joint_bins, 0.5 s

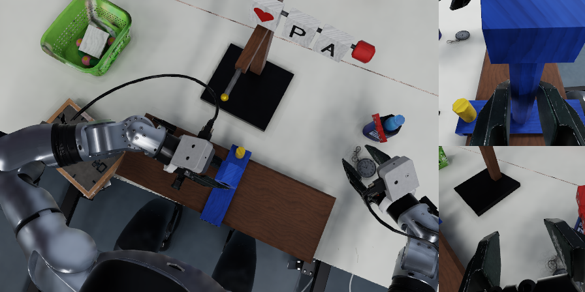R joints -37 -81 46 22 66 -13 50, 335 -219 116, 57 71 -41, 79 -61 3, 45. L joints -56 66 -55 -27 -63 18 -34, 211 -19 129, -4 -92 -38, -100 3 3, 20. Camera 133 -37 833, 18 7 -98, 37 -93 0

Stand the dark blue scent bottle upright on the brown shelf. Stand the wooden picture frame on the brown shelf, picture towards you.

125 128 124 136 139 140 108 141 99 123 133 201 131 119 51 0
